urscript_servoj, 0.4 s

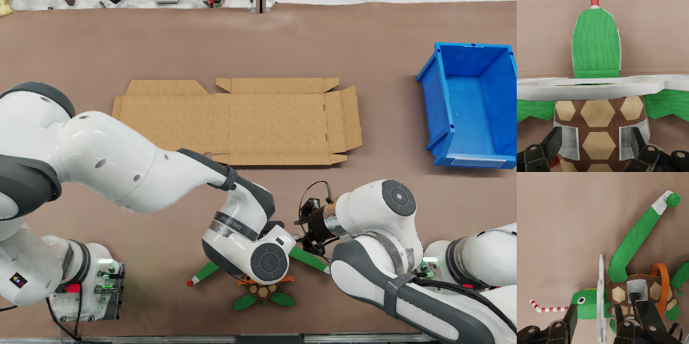R joints 15 -40 74 -158 82 144 111, 70 -85 153, 1 39 -92, -100 -4 -3, 41. L joints -41 27 -50 -131 42 136 -125, 0 17 52, 6 2 -100, 6 -100 -1, 74. Camera -96 21 1036, 36 0 -93, -1 -100 0
servoj([0.2619, -0.7053, 1.2923, -2.7540, 1.4310, 2.5200, 1.9306]) # right
rq_move(135) # right
servoj([-0.7116, 0.4667, -0.8702, -2.2842, 0.7336, 2.3823, -2.1829]) # left
rq_move(36) # left

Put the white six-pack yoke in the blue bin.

servoj([0.2162, -0.6538, 1.3066, -2.7231, 1.4468, 2.5179, 1.8734]) # right
servoj([-0.7251, 0.4890, -0.8479, -2.2841, 0.7621, 2.4182, -2.2013]) # left
rq_move(34) # left
